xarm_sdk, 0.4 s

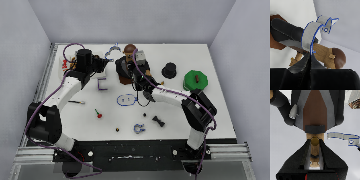R 435 -1 195, 97 20 -14, -20 98 0, 17. L 445 142 217, 84 -27 -47, 45 -16 88, 3. Camera -170 17 962, 50 -3 -87, -2 -100 3
right.set_servo_cartesian([435.1, -0.7, 194.7, 179.3, 82.0, -169.3])
right.set_gripper_position(154)
left.set_servo_cartesian([445.2, 142.1, 217.3, 118.3, -0.8, 71.9])
left.set_gripper_position(23)

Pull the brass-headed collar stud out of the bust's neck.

right.set_servo_cartesian([428.2, -2.0, 194.7, 179.4, 81.9, -169.4])
right.set_gripper_position(0)
left.set_servo_cartesian([445.2, 142.1, 217.3, 118.4, -0.8, 71.8])
left.set_gripper_position(0)
